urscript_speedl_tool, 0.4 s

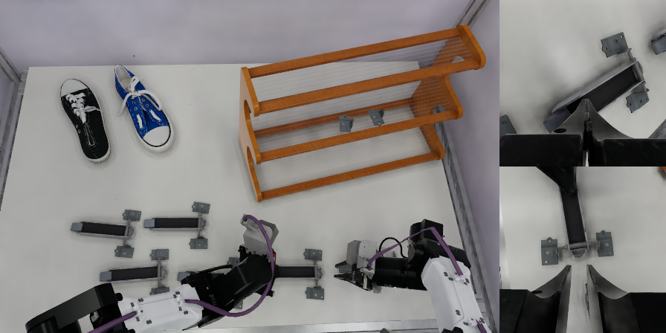R 225 929 184, -86 48 18, 18 -5 98, 19. L 94 969 196, 60 58 55, 80 -42 -43, 0. Camera 1003, 3 91 42, 100 -4 0

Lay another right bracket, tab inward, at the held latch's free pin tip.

speedl(in_tool([0.040, 0.119, -0.037, -0.33, 0.02, 0.18]), a=5) # right
rq_move(201) # right
speedl(in_tool([0.003, 0.003, 0.000, 0.00, 0.01, 0.00]), a=5) # left
rq_move(255) # left
